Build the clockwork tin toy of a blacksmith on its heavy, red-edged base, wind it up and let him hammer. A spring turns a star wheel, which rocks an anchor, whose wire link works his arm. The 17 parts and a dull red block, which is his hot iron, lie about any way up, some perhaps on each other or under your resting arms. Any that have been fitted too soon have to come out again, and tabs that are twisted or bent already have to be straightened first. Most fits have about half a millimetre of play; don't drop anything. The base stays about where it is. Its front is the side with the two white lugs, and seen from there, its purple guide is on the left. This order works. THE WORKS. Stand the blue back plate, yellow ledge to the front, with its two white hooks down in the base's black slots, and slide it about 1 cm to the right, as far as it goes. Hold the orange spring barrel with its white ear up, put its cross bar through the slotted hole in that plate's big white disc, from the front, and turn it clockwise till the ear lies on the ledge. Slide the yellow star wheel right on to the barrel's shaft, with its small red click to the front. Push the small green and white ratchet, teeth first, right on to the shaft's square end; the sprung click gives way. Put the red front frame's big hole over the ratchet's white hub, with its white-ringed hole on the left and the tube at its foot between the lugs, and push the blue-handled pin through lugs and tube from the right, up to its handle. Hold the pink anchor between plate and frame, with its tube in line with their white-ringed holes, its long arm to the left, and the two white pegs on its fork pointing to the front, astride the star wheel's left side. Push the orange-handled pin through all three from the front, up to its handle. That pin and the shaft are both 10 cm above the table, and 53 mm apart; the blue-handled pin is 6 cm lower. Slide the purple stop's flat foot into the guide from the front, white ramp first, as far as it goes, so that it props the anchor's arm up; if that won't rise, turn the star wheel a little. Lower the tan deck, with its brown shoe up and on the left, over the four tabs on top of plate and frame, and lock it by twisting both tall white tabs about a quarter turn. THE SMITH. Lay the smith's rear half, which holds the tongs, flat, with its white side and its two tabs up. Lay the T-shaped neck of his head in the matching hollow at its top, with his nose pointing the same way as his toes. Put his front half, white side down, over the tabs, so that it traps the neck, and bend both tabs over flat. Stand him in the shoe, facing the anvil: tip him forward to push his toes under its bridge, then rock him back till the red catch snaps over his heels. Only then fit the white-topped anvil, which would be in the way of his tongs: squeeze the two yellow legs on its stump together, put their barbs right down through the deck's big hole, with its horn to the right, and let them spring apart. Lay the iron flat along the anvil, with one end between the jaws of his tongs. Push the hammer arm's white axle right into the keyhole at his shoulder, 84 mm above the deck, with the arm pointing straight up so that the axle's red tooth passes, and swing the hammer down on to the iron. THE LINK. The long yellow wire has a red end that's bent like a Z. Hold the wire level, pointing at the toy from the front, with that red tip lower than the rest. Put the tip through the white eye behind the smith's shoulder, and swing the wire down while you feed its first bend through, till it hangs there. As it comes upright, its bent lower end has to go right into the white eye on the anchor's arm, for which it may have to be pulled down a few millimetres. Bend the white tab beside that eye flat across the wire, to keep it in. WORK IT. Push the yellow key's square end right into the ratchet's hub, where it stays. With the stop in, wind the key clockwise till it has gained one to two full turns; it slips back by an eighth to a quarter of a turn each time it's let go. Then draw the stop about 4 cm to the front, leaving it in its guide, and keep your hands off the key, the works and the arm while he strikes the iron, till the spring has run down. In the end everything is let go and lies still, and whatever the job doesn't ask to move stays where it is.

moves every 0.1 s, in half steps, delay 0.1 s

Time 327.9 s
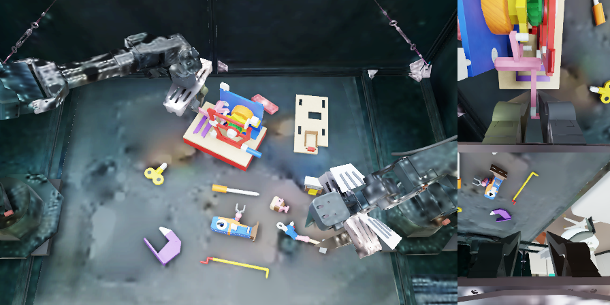C563 R540685302440577478536502407035 L484716391510599497454502411005

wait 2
L503500500501500499508
L506500497
L510500493
L513500490
L516500490
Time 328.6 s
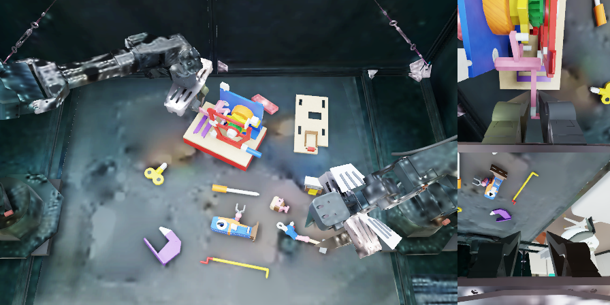C563 R540685302440577478536502407035 L484716391510599497455502411005

L514500489
L507500493
L504500496
L503498497
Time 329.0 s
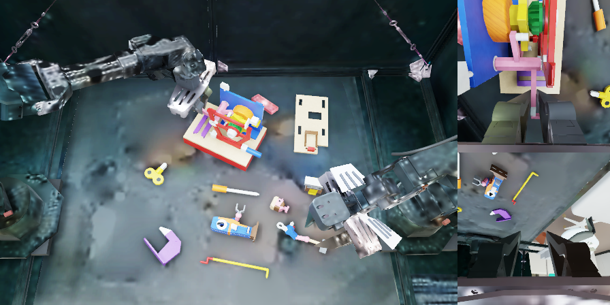C563 R540685302440577478536502407035 L486716390510599497454502411005

L504498496
L503500497
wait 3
R473506510506508489500
R445510518510514479500
R445504518509514480500
R440504522509514480500
R433506524510516479500
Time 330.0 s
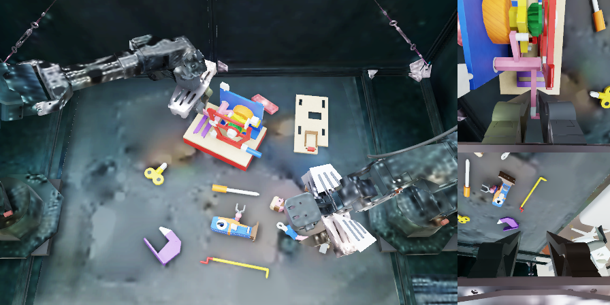C563 R533688304448584486531503405035 L487716389510599497454502411005

R440506522509514483500
R442510526509514483500
R439514529509516480500
R445512529507514482500
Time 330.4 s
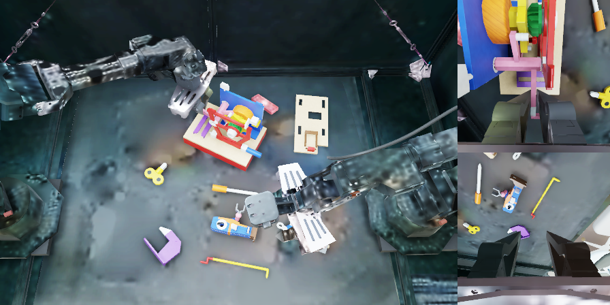C563 R524691308457590494524505403035 L487716389510599497454502411005

R445516532509514483500
R442522535509516480500
R447520532509516483500
R450524538509516483500
